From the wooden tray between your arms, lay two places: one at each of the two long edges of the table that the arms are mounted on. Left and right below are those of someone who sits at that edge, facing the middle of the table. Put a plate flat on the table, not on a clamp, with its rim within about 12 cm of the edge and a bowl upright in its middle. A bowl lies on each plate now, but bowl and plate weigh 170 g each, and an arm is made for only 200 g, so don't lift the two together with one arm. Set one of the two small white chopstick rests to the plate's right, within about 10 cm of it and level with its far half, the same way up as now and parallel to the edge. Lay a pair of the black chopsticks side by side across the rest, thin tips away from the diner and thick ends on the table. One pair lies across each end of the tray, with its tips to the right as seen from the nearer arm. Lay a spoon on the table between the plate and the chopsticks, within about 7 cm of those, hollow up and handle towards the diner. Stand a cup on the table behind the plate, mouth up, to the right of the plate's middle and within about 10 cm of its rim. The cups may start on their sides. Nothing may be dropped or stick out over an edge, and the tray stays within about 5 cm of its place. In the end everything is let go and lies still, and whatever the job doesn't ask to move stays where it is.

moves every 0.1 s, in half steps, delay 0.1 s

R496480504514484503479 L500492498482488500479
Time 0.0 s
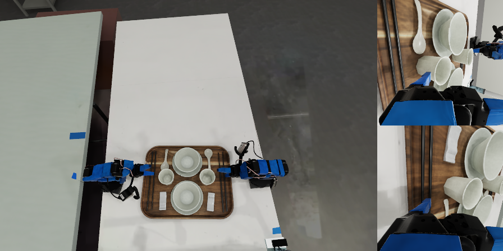C563 R537715298441581498580559506114 L465705298581559505441581500114

R492460503528470506479 L502482498466478501479
R487440507537460509475 L500480496454470500475
R485430507545452512487 L501484494444464499486
R485438507547450512493 L499496492442464503492
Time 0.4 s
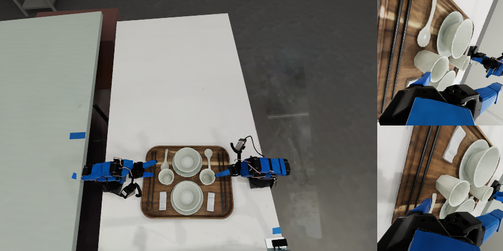C563 R534704299435576501568557547084 L465702298579561502446572457083

R487452507549450508500 L499504488441466505500
R490478505550452506500 L497512486441466505500
R492498505550452506500 L497518484441466505500
R494528503550452506500 L496526482441464509500
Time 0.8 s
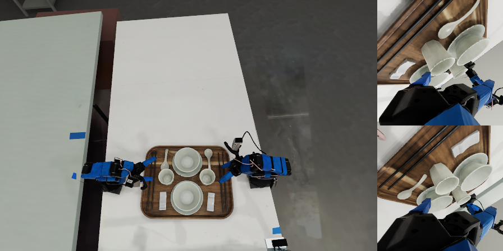C563 R532698300430572504538532587083 L464704295577564496462540416082

R496552502550452504500 L494532481441464511500
R498554502542460504500 L497526484453472508500
R500550500534470505500 L499520488465478507500
R500528500518484504500 L499512494484490503500
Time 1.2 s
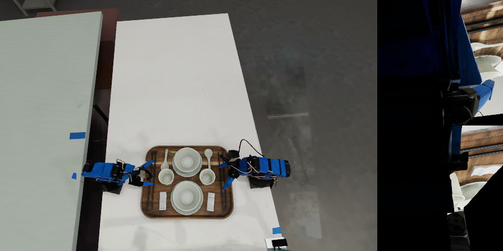C563 R532709301427569505508501600083 L463710292574566489484502401082

R498508500 L500504498
hold
hold
hold
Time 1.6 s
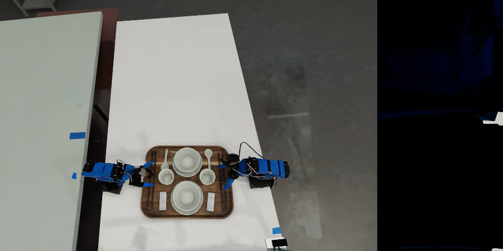C563 R532710301427568505506500600083 L462710292574566489485501401082

hold
hold
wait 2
R486510503499502508500 L516508497499500492500
R472520504499502516500 L534514497495498484500
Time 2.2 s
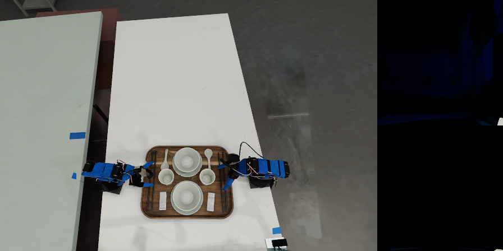C563 R530710301423564505506500600083 L465710291578562488485501401082

R461530505500502520500 L539524495497500484500
R476520504501502514500 L526520496499500488500
R482518502499502510500 L524520498499500490500
R478512502501500514500 L524514498499500488500
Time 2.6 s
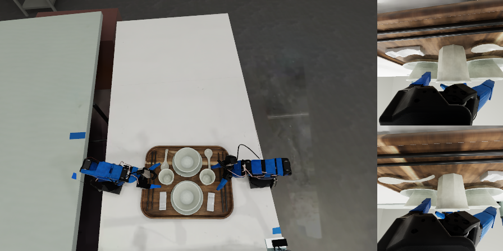C563 R523714301415553506506500600083 L472714290584552487485501401082

R476518502501500512500 L524514496499500488500
R468516503500502518500 L535510495498500482500
R478508496501498512477 L524508506499496490478
R493502487500494502477 L511498515498492496478
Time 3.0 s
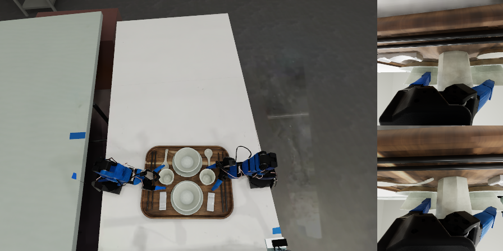C563 R519718302411546506506500600079 L475718290587547487485501401078

R495500488500494502469 L507496513498492498469
R495498492500494502480 L505498510500494498480
R495476494500498502488 L507474507500496496488
R494454497500498502488 L508450505500498496489
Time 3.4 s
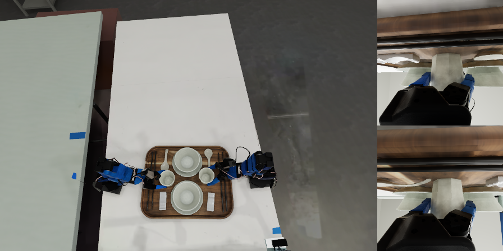C563 R519717301412548504504500600056 L475717291586549489487501401055

R494444497499498506488 L508440505501498492489
R494446497499498506490 L508442505499498492490
R492464497499498506490 L508462503499498492490
R490476497499498508490 L512474503499498490490
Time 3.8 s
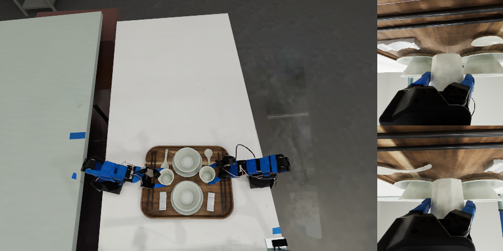C563 R519710301413548504504500600056 L475710291586549489487501401055

R494486497499498506490 L508484505499498494490
R494486497499498506490 L508484505499498494490
R494486497499498506490 L508484503499498492490
R494486497499498508490 L510484503499498492490
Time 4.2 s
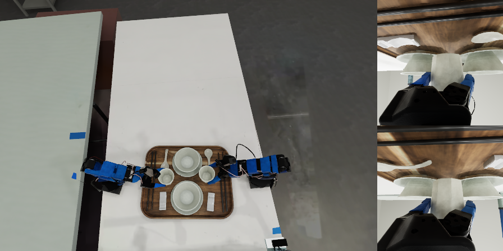C563 R519710301412547504504500600056 L475710291586549490488501401055

R496492498 L506488503501498494490
R498496498 L504492502
R498494498
R498496500
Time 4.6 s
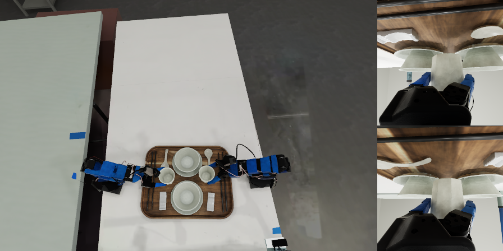C563 R519709300411546504504500600056 L476708292588547490488501401055

hold
hold
hold
R498476498 L501482506500496500490
R498454496 L503466512500494500490
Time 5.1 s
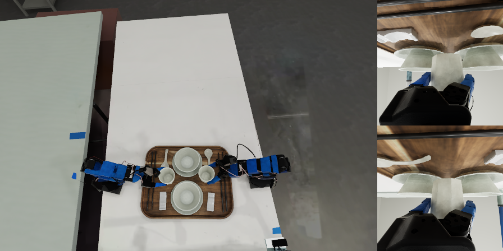C563 R519707300412547504504500600056 L476707292588547491489501401055

R486448457500478504490 L509462553500474496490
R473458419502460504490 L512472591500456498490
R479484392500450498490 L502484613500446500490
R486498378500448498490 L492494620498444502490
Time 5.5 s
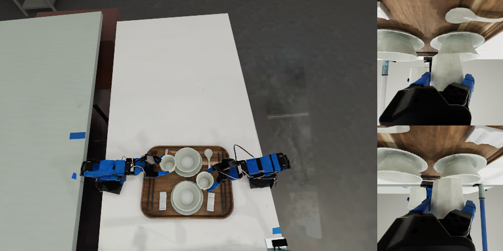C563 R514699285413546481479500598056 L478700309588545517518501402055

R501506374500448500490 L477500621498444502490
R511508376500450502490 L470498618500446500490
R523514379500452502490 L458504615500446502490
R528516380498454502490 L450508614500448500490
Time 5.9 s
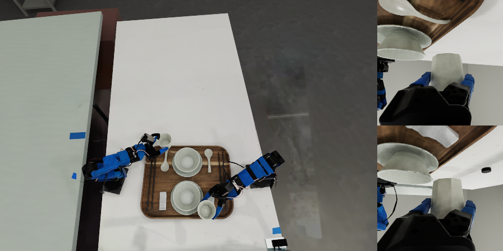C563 R516701259427545450443500582056 L472701335573546551557501418055

R534518381498456502490 L446518610500450500490
R538522383498460502490 L446522608500454500490
R528530386498466502490 L463538603500464500490
R516536385498472502490 L479550601500472500490
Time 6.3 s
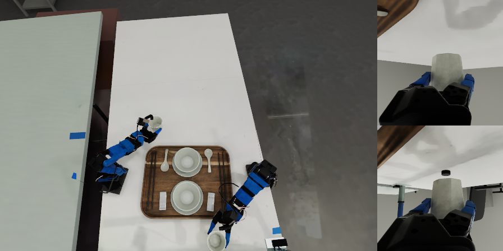C563 R523707233445545430421500561056 L461706358551546573581501442055

R492542411498486502490 L504556575500486500490
R471544435 L521554556
R479542468 L520544528
R493530491 L509534507
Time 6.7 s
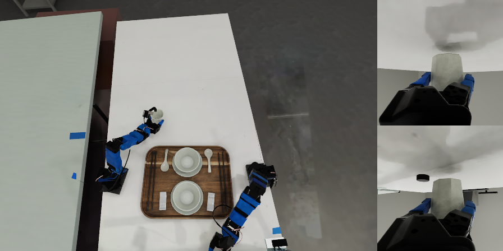C563 R521716218450544425417500555056 L463717370546546576585501447055

R496520500502500500514 L504518498498502500514
R496508502 L500508496
R487498507498504500524 L511502491498506502524
R478506518502508498516 L522506482498510502517
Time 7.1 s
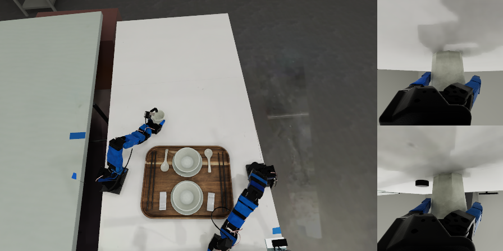C563 R520718218450543425417500555073 L463718371547544576585501447072

R487506515502506498509 L515508485496508502510
R493504509 L507510489496504504500
R497508506 L503510492
R497510508 L503510492
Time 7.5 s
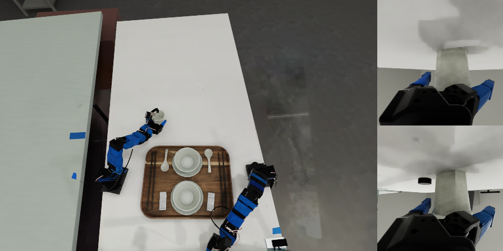C563 R519717218448542425418500557081 L465717370549543576584501446082

R497512508 L503510492
R497512508 L503510492
R497508506 L503508492
R498506504 L501508494
R500506504 L500506496
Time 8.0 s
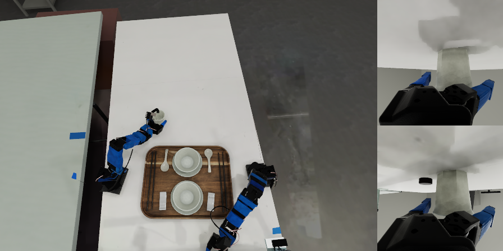C563 R518717219448542426418500557081 L466717370549543576583501445082

R500506502
R500504502
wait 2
R513490517 L487488483
R525478534 L477476466
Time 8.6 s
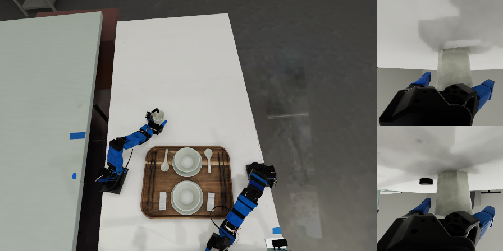C563 R519717220448544426418500557081 L465716369549544575583501445082

R526472552499510484500 L481472446499506506500
R525476564499520468500 L490472435497514512500
R511488559496532451475 L523482422496536528475
R500504548495540441475 L554496412494554542475
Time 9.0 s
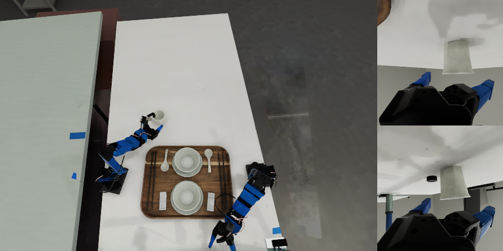C563 R524711232448551432429518568073 L465711355554550567575508434073

R492502543493546443469 L560498409496560542468
R495498540493546445482 L552494412501560538481
R494500542495550447490 L544490411505562537489
R495498538492552449500 L540488411505562535500
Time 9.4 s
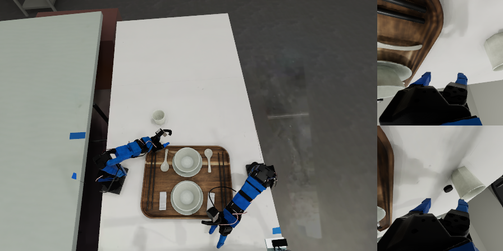C563 R523713242453572448472544586043 L475712335558572538531524408041

R495492536492554453500 L530490412507562533500
R497494536494554457500 L522488412507564531500
R497494534493556459500 L514490413509564531500
R497492534495558459500 L509490414510564529500
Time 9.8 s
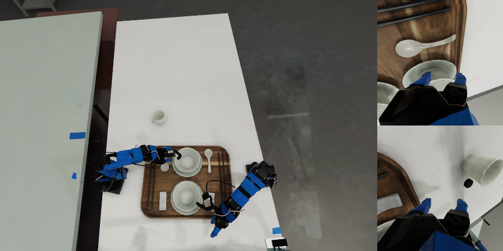C563 R523713250462585464526548584043 L479711315549586515477529407041

R499492534497560462500 L501492416510564529500
R501496534499560464500 L495494417510566527500
R501500532501560464500 L487500421512566529500
R503500532503562466500 L482500424512566527500
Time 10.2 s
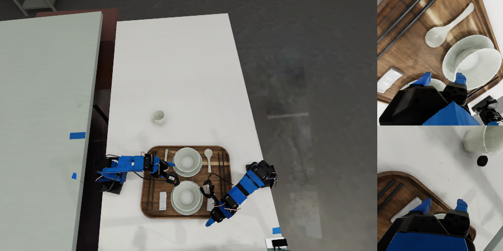C563 R522712257473594478572535560043 L478709297533595500430524433041

R505504533505564466500 L478504430512566527500
R505506531507564468500 L474506433512566527500
R506512529509564471500 L469516439512564527500
R506514527510566473500 L469526445510564525500
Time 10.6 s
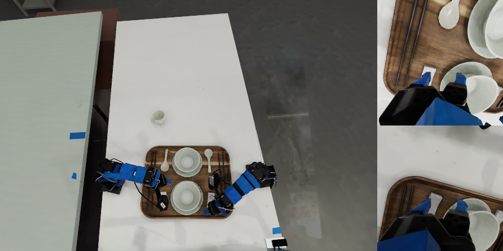C563 R523713263488599492598513517043 L472711283511599497403510478041

R507526517512552477500 L481536470508540519500
R503532508510538483500 L495542490505518510500
R504520504507518491500 L502526498502506504500
L500506500
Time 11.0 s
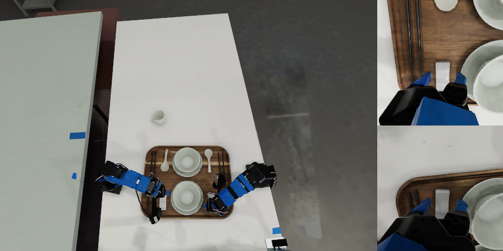C563 R524719266499600500599501489043 L470718278501600500400501497041

hold
hold
R500516502 L500520500
R500534502 L502536502
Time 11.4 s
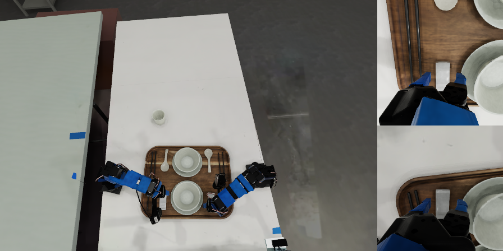C563 R524719266499600500599501489043 L470719278503600499400503497041

R500540500 L498542504
R504540502 L498540502
R498522502500502498481 L502524504500498502482
R494508501500504498481 L507508509500496502482
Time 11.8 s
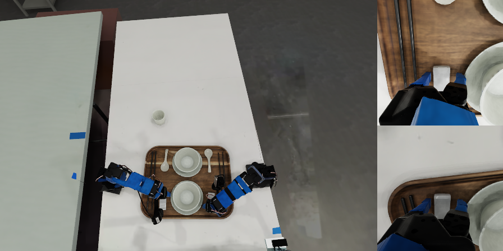C563 R524726266500600501599500488036 L471726278502600500400502498035

R492502501500502500476 L509502507500496500477
R496504502500502498485 L506504505500496502484
R498488502500502498486 L504488504502498502485
R498470502500502498486 L501472506500498502485
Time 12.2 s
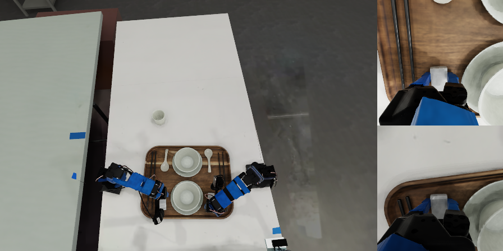C563 R523726266500600501599500486027 L471725278500600500400500497027

R498462500 L504464504
R496462498 L510462503
R496474498 L510476503
R496488498 L508490501
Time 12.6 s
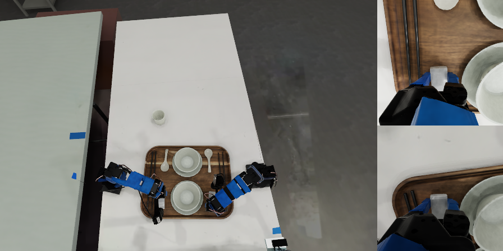C563 R523720266502600502599498486027 L470720279498600501400498497027

R498494498 L506496503
R498494498 L504496502
R498494500 L504496502
R498494500 L506496503
L504496502
